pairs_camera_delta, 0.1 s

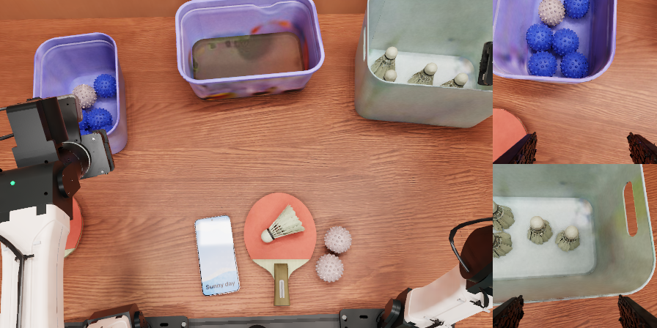R 441 -169 726, 20 -21 96, 98 9 -19, 56. L -276 -28 731, -11 -24 96, 98 -19 7, 56. Camera 893, 0 -35 -94

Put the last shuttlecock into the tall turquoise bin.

done
